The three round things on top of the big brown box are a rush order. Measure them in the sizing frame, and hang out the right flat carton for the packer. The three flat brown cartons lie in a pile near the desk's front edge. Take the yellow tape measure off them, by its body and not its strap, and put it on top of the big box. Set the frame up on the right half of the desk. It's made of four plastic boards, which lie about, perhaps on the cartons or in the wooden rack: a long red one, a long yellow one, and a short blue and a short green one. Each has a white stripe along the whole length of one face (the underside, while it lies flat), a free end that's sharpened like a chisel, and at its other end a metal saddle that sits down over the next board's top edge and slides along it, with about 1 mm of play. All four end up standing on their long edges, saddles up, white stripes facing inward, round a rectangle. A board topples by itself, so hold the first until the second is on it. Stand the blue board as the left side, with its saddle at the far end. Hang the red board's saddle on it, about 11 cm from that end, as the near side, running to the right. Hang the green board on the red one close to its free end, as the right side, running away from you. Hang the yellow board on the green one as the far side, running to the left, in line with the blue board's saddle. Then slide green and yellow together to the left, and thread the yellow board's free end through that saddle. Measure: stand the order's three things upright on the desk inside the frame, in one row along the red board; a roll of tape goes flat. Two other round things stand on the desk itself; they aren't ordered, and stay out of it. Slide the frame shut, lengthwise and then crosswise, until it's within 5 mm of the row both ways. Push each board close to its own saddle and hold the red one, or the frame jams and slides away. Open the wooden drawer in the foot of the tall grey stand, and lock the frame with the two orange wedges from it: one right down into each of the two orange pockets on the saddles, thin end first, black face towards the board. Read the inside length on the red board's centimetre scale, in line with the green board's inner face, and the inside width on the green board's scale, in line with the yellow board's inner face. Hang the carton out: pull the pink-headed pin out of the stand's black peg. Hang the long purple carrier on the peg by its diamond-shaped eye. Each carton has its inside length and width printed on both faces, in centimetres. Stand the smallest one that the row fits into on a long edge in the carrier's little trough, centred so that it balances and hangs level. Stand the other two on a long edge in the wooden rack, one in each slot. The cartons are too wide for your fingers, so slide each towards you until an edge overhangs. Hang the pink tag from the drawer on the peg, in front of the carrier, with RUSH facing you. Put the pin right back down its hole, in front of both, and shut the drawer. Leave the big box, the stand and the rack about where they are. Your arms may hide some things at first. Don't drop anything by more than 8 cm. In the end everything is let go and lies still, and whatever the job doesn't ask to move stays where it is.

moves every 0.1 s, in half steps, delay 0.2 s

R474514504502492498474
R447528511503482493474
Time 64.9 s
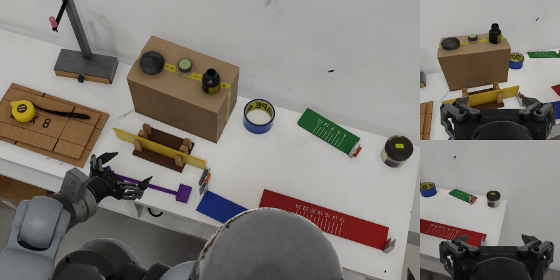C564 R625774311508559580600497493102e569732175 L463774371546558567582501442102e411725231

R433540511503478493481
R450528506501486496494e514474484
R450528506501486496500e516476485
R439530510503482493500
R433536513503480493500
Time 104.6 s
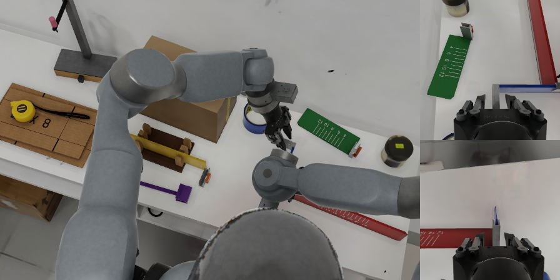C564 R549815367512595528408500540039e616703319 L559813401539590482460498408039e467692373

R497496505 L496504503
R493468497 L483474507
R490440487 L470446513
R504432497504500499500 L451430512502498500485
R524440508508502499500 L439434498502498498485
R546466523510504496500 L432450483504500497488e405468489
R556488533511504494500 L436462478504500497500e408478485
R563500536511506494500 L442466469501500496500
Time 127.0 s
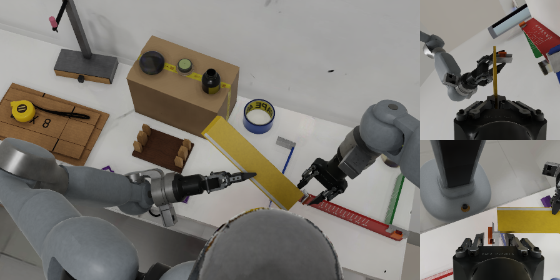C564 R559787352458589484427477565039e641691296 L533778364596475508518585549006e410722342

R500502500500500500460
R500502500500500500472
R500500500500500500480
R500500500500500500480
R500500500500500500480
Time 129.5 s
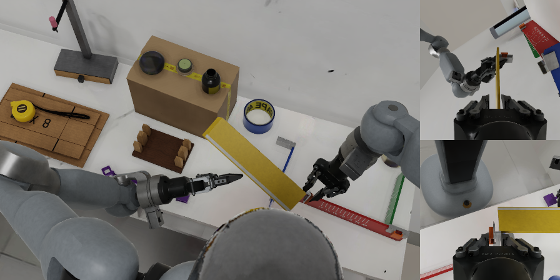C564 R563788354461591487425477562021e642691296 L523780363596474508519585549023e407721340

R561500528522492484490 L488504502
R553498524518494485490
R554502518520498485490e517508469
R562508520525498480490e521512458
R542508509516500487490
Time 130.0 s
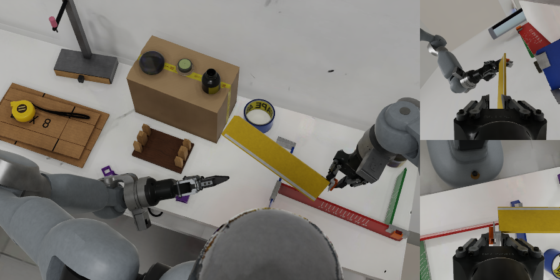C564 R579788362475597503418478553021e645688290 L516782363596474508518585549023e404722336

R540506508516500487490
R559506515521502482490 Le494506487
R554506505516504485490 Le493506485
R552502506514504486490
R563500512515504483490
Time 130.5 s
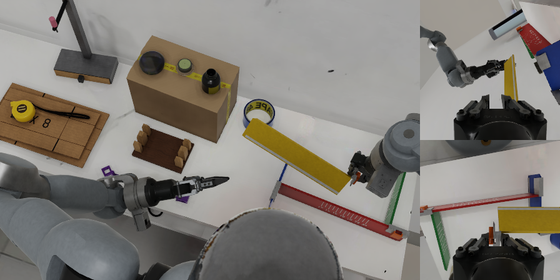C564 R593789366491597521415482550021e649689282 L516782363596475508518585549023e404722335

R573500512517504483490e514512461
R542500507511504490490e508514472
R539500506507504493490
R555494515512502488490
R574494518514504486490 Le494506489
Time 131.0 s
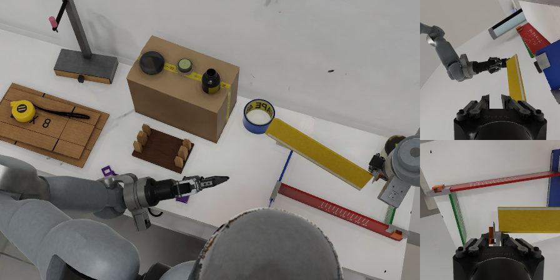C564 R607789370504594533415486550021e652690275 L516782363596475508518585549023e404723334

R550498508509502490490 Le494506487
R549502512511500490490
R562506518514498488490
R572512517514500486490
R548510508509502490490e503516481
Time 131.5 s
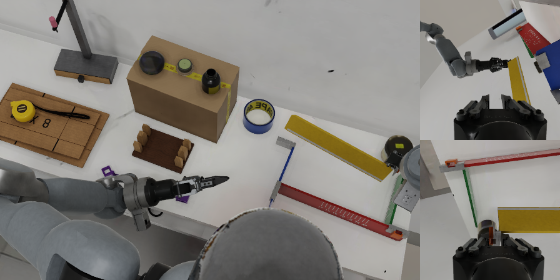C564 R621787375514589543413490549021e653690270 L516782363596475508518585549023e403723333

R534530507511496490490e501526484
R531546513514490488490
R526548500509494492490
R513542496504496497490 Le496506488
R508538499502496500490 Le494506487
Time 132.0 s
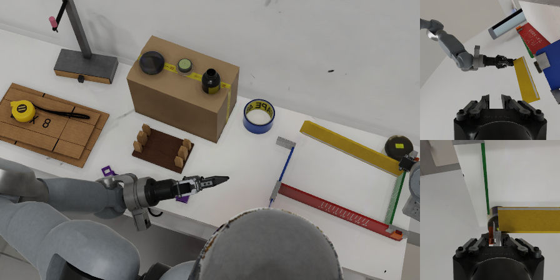C564 R632793379521581554410494544021e654694266 L516782363596475508518585549023e403723332

R503540495
R503534495498498498490
R500528500
R502518500500498500490
R502514498e499512494
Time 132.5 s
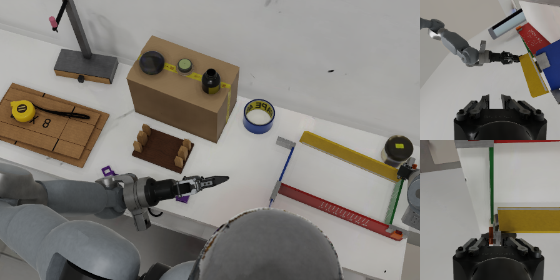C564 R633801378520581556409495541021e653697266 L516782363596475508518585549023e402724331

R504514497
R502516498500498500490
R502514502 Le496506488
R502514500 Le496506488
R502516498
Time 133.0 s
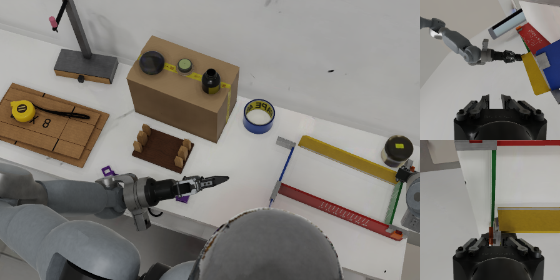C564 R633805378519580556408494539021e653699266 L516782363596475508518585549023e402724331

R500510498
R500506498
hold
hold
hold
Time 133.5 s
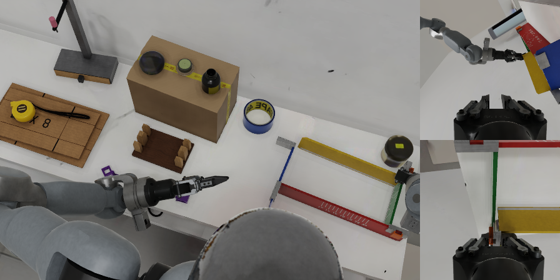C564 R634807378519580556408494539021e653700267 L516782363596475508518585549023e402725329

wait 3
R502504498
R503506493
R505508491
R505508491500500502490
R503508493
R505510495
R504510497
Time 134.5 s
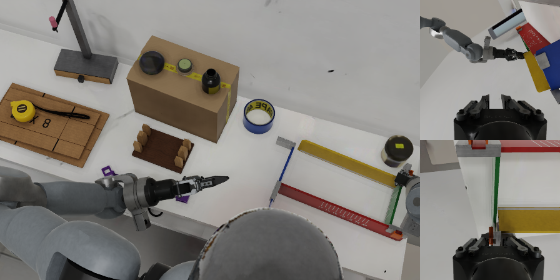C564 R634809377518580557408494539021e653701266 L516782363596475508518585549023e402725330

R502510500
R500510500
R500510500498500498490
R500510498
R500508500
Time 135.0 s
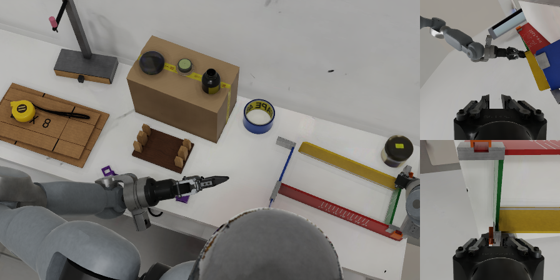C564 R634811377518580557408494539021e653701266 L516782363596475508518585549023e402725330

R502512498497500496490
R500512500497500494490
R498508500
R500508500499500494490
R504510499499500492490
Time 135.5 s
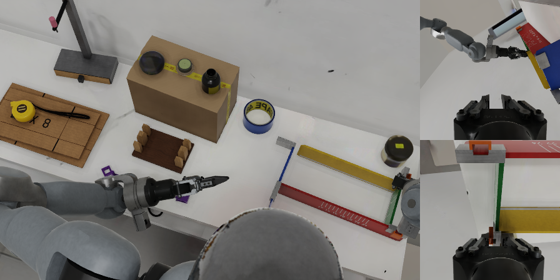C564 R634813377520581555408497539021e652702269 L516782363596475508518585549023e402725330

R498510498
R502504498
hold
hold
hold
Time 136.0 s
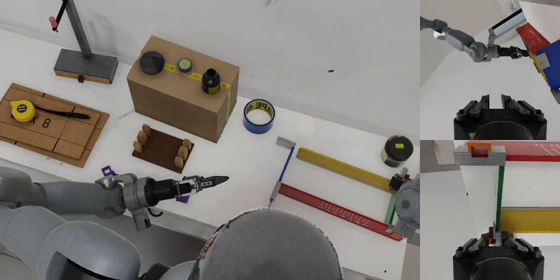C564 R634815377523581555408500539021e651703270 L516782363596475508518585549023e401725330

R502500500498500500520 L520506509485498507500
R502500500500500500520 L539512516470496515500
R502498500500500500517 L547506515466496516500
R500500498500500500506 L547506513466496514500
R491476481 L547506513468496513500
R484452466 L545506513468496515500
R486460474 L528500508481498509500
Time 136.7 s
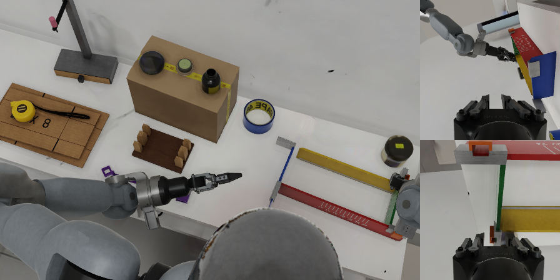C564 R634814376523581555408500539039e652703269 L526786367598491517504597525023e400721331

R486474486500482502500 L530498507479498508500
R490480486500468502500 L537510516470496513500
R501486480500464500500 L547504517468496515500
R499494482500462502500 L547504517468496515500e502502502
R501496482502462502500 L547502515468496513500e507508503
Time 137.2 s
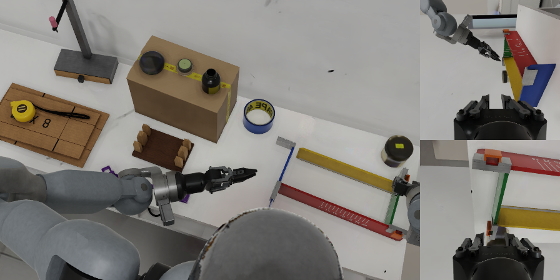C564 R631806372514580558403499524039e654698260 L535790371597509521491600499023e400719332

R511498478502464500500e504492453 L549504514466494514500
R507500470500464502500e502492453 L549506514466496516500
R507498468502466502500 L550502518468496515500
R510494464502464502500 L548504519468496515500
R508494460503464504500 L550506518468496515500
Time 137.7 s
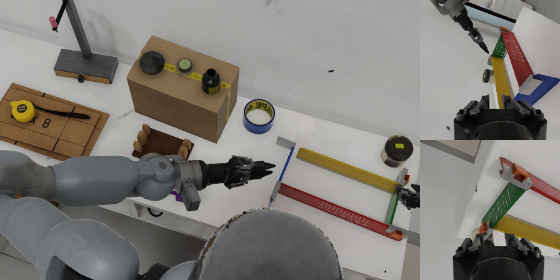C564 R630805367490579561401498488039e656694249 L546793375593530519477592468023e403720335

R514492459502464502500 L548506521468494515500
R511494456502464502500 L546508523468494515500
R511490456502464502500 L544510523468494515500e549528526
R511492454502464502500 L545510527468494515500e555530527
R511494458504464501500 L545510527468494515500
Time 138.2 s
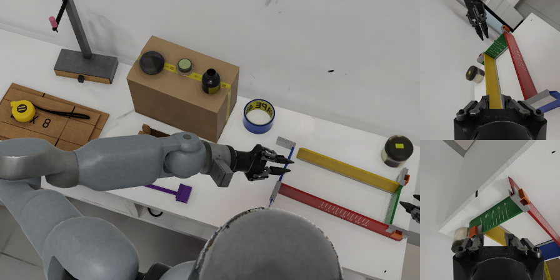C564 R629803356467576556412496453039e656691242 L559796378587548510467573440023e413724343

R511496458504464501500 L543512529468494517500
R511502458502464502500 L543512529468494517500
R512504460504464501500e499514508 L541512530468492517500
R508512464504464501500e501518516 L542514532466492518500
R507516468504464501500 L542514532466494518500
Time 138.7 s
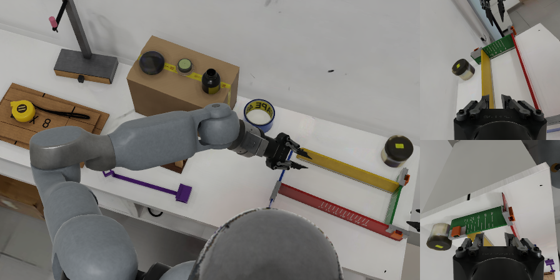C564 R630801345448573543434497425039e656690241 L571800381578562496460545420023e430730351

R506520475504466501500 L538514532470492515500e585510523
R507518481504474501500 L529514530476492514500e573508514
R507518481502480502500 L522514523480494511500
R504512487500488500500 L513506520489496506500
R503508495 L507506519491496506500
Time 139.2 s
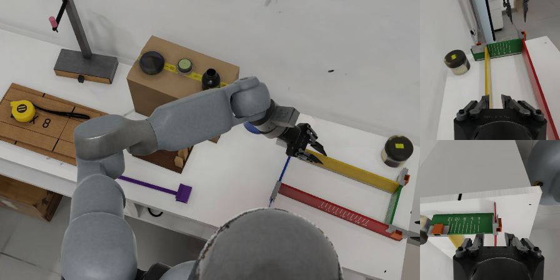C564 R630804338435570529459500409039e656694247 L581803385570569481459517410023e449732357

L508506513489496506500
L514502510491496506500
L510506511491498506500
L508504511491498506500
Re499510492 L508504511493498505500
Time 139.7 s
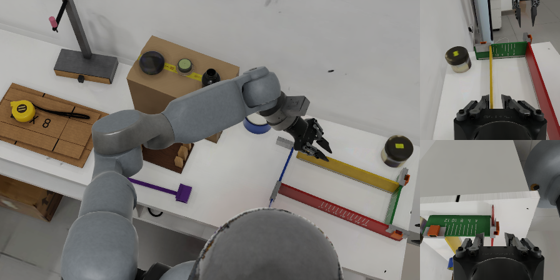C564 R631805337435571527462500408039e656695249 L584803387567570476461506408023e458731359

Re499510492 L508506509493498505500
R501496504 L505504507494498503500
R502498502 L501504508
L497502507
hold
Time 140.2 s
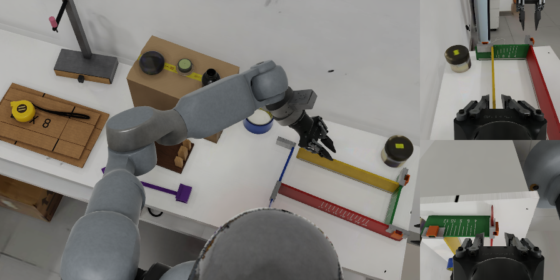C564 R630806336434571527462499408039e656696249 L587804389565571472461500408023e465730360

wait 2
R487510506 L515516495
R475522510502502502500 L527530490
R469524511 L526534488
R478516504 L510526496498498502500
R483512505 L508520499
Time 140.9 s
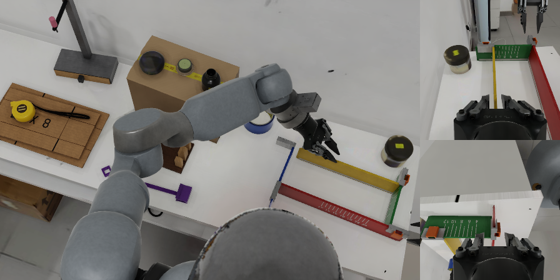C564 R628808338435570528461500408039e655697249 L590807387565571472461500408023e468731360

R485514505 L512520496
R484516503 L513520494
R486514502 L508518497
R488512502 L504516499
R490510504e497512496 L506514497
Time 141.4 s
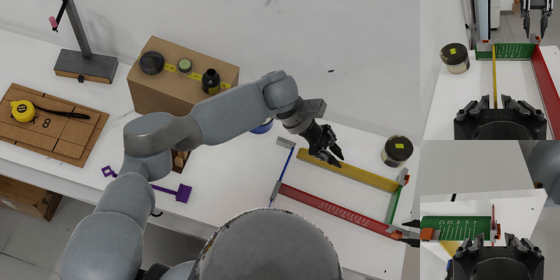C564 R624811339434570528461500408039e655699251 L594811386565571472462499408023e473732358

R492508503e497512496 L504512497
R491506506 L504512497
R492508503 L506514499
R494506503 L504510499
R496502503 L500506500
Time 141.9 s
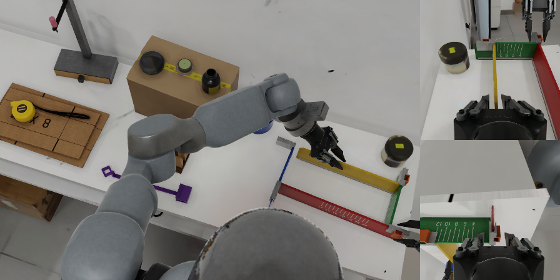C564 R623813340434570528461500408039e655701252 L595813386565571472462499408023e475733358

L496506503
R498500502500502500460 L496506503500498500476
R498500502500502500460 L496504501500498500476
R498500500500500500472 L496504501500500500485
R500500502500500500480 L498502502500500500495
